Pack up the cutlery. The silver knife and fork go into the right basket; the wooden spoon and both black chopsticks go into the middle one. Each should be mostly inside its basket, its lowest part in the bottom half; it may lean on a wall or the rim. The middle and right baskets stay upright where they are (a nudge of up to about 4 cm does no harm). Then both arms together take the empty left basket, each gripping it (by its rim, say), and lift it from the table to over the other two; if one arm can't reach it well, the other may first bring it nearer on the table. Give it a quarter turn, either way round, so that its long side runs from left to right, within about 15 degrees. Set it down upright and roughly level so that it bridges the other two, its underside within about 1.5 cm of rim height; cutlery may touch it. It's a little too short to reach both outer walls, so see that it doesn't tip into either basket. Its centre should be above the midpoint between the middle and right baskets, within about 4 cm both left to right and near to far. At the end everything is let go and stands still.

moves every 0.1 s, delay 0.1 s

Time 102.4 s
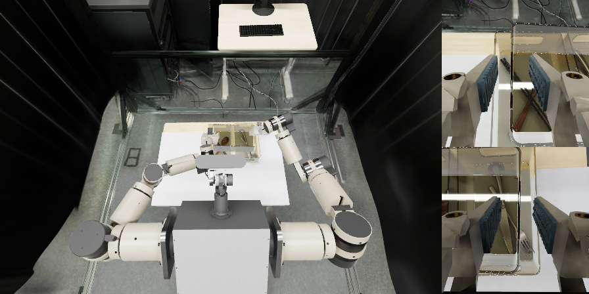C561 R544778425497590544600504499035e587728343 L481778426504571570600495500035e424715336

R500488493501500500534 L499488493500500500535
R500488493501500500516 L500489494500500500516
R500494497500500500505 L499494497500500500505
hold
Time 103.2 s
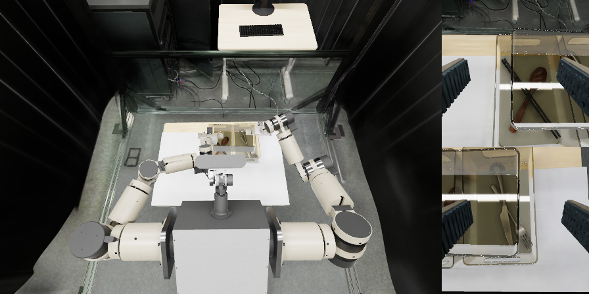C561 R544773423497589545600504499074e588727344 L480773423504571570600495500075e421712338

hold
hold
hold
hold
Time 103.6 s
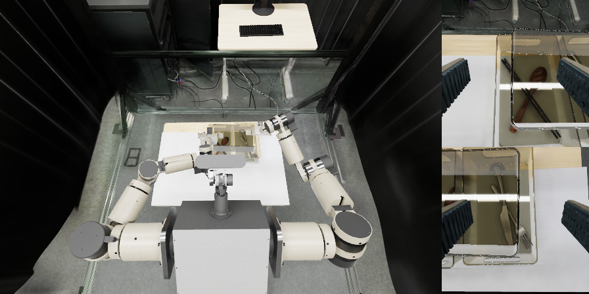C561 R544773423497589545600504499074e588727344 L480773423504571570600495500075e421712338

hold
hold
hold
hold
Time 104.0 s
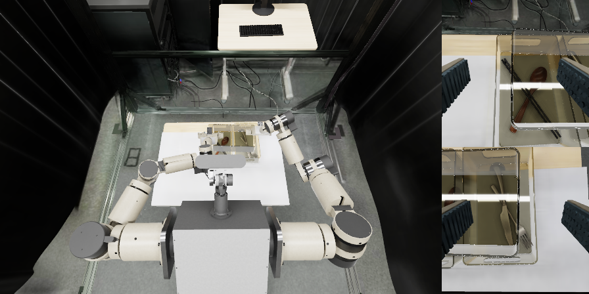C561 R544773423497589545600504499074e588727344 L480773423504571570600495500075e421712338

hold
hold
hold
hold
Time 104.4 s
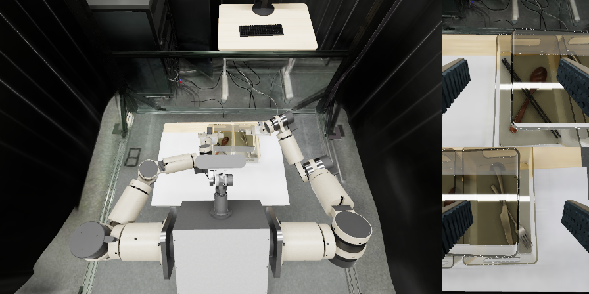C561 R544773423497589545600504499074e588727344 L480773423504571570600495500075e421712338

done
